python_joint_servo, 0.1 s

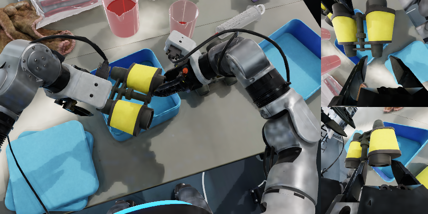R joints -68 -49 37 24 51 62 58, 346 -71 122, 11 78 -62, 74 -48 -47, 49. L joints -99 51 -83 25 -29 -4 -81, 330 73 151, -6 -35 -93, -83 54 -15, 48. Camera 87 -9 667, 36 -8 -93, -23 -97 0
right.servo_j([-1.182, -0.850, 0.646, 0.425, 0.882, 1.076, 1.007])
right.gripper.move(0.049)
left.servo_j([-1.730, 0.888, -1.446, 0.438, -0.504, -0.078, -1.412])
left.gripper.move(0.048)

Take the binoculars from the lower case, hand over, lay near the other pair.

right.servo_j([-1.040, -0.979, 0.510, 0.251, 1.000, 1.136, 0.895])
right.gripper.move(0.005)
left.servo_j([-1.764, 0.969, -1.430, 0.454, -0.536, -0.081, -1.492])
left.gripper.move(0.049)
